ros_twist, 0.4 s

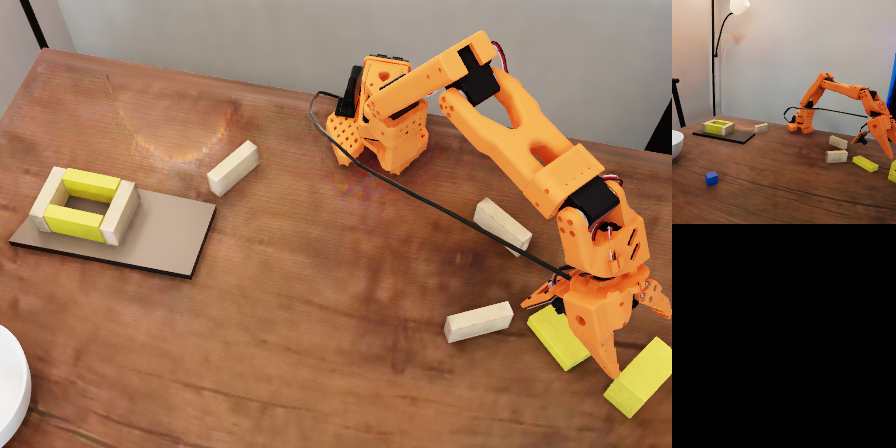R 211 258 66, 37 40 -84, 79 -61 6, 66. Camera 529 74 700, -52 -11 -84, -21 98 0

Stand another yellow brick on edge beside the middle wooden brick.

twist: {linear: {x: 0.005, y: 0.015, z: -0.030}, angular: {x: -0.03, y: 0.04, z: 0.01}}
gripper: {position: 0.067}
